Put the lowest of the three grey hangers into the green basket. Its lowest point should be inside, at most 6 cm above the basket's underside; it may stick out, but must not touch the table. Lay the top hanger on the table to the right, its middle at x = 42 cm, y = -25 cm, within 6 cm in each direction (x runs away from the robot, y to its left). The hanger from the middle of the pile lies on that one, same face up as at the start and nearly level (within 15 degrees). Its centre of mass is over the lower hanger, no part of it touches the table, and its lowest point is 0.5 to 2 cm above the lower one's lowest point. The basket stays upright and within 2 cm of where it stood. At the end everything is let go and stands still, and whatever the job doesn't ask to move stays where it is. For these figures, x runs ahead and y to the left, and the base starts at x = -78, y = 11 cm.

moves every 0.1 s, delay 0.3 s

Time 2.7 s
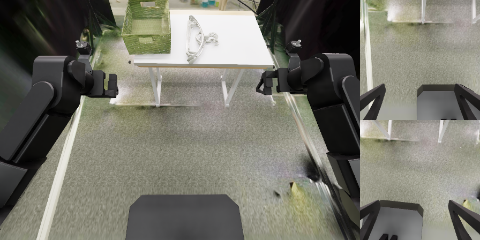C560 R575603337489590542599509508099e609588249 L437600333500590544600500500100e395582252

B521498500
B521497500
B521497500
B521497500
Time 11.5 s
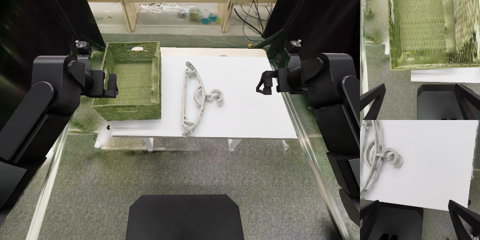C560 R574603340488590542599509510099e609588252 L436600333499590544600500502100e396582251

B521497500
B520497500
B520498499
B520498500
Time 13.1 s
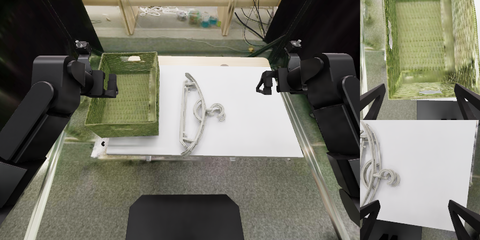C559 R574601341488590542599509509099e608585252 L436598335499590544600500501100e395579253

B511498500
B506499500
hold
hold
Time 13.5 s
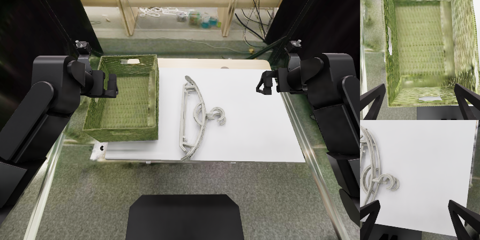C560 R576604339488590542599509509099e611588250 L438601333499590544600500501100e398582251

hold
hold
R490501501498500500460
R479503502496501499460
R463504505495501498460e501484533
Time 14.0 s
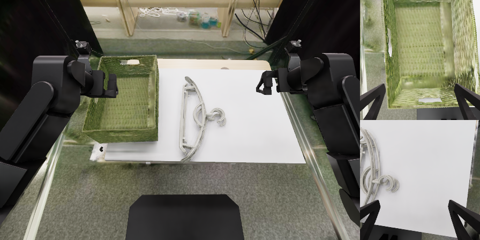C560 R577600334488590542599509509099e612585247 L439597329500590544600500501100e399579247

R456503507494501497462
R451507506492499495478
R451511507490501494492
R447516507489501494500e477464565
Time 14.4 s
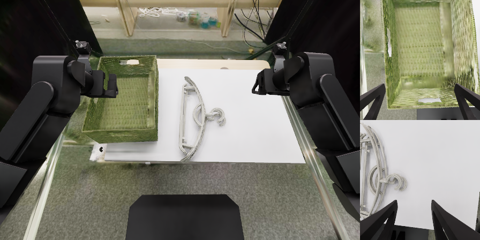C560 R566603334488593536599511504041e610583254 L439597329500590544600500501100e399579247

R444518509489501494500
R441523507489501495500
R442529505488503496500
R453536506489504496500
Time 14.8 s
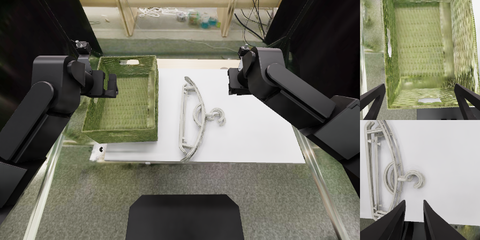C560 R545608336494597523600507500025e603571276 L439597329500590544600500501100e399579247

R459540507489504496500
R475541505491504496500e460498513
R487540504494503496500e471496509
R503529508499502495500
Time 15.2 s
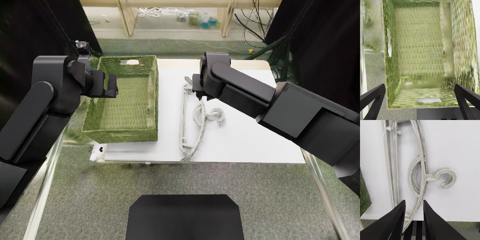C560 R521619337497600508600503497025e582570289 L439597329500590544600500501100e399579247

R506523507499503498500
R502514501
R501507499e499499501
R501505497e501499501
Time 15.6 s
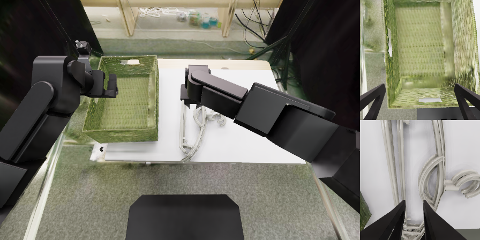C560 R515632338500600502600500495025e571571292 L439597329500590544600500501100e399579247

R504502499
R505502500
R504502500
R504501501
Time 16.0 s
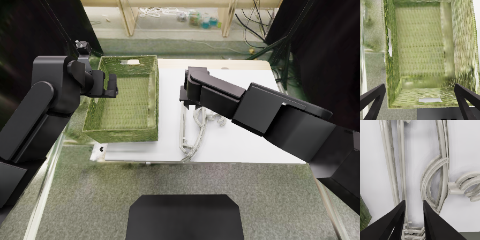C560 R514635338499600501600501495025e570571292 L439597329500590544600500501100e399579247

R504501501
R503501501
R502501500
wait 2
R505508499
R509516498
R511521496
R512524493497503499500
R509520495497503500500
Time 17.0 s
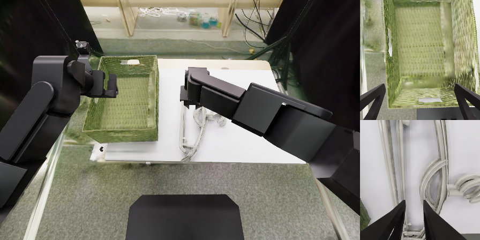C560 R515635339500600503600500495025e570571292 L439597329500590544600500501100e399579247

R504515496
R501512496e500500500
R499511494e500500500
R501505498
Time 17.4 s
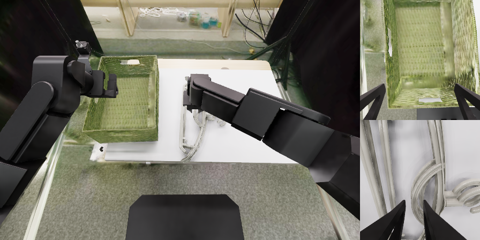C560 R518642339502600503600498495025e570573290 L439597329500590544600500501100e399579247

hold
hold
hold
hold
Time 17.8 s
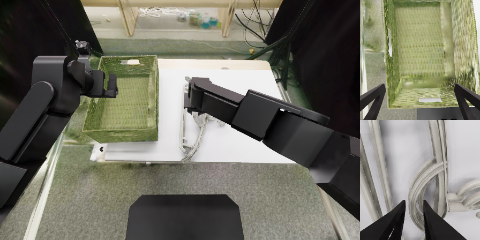C560 R519645338501600501600499493025e570573290 L439597329500590544600500501100e399579247

hold
R500500500500500500475
R499500500500500500475
R500500500500500500488
R500500500500500500490
R500500500500500500490
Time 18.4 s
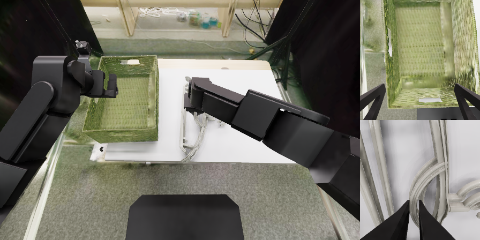C560 R519645338501600501600499493012e570573290 L439597329500590544600500501100e399579247

R500500500500500500490
R500492500
R500483500
R498469500
R500457506503499501490
R502466511505499500490
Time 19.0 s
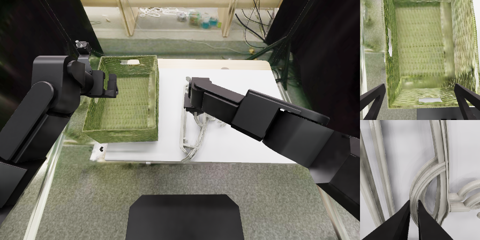C560 R518645337501600499600499492010e570573290 L439597329500590544600500501100e399579247

R500482509504498500490e507488508
R500495502e503494504
R502496501
R503494505
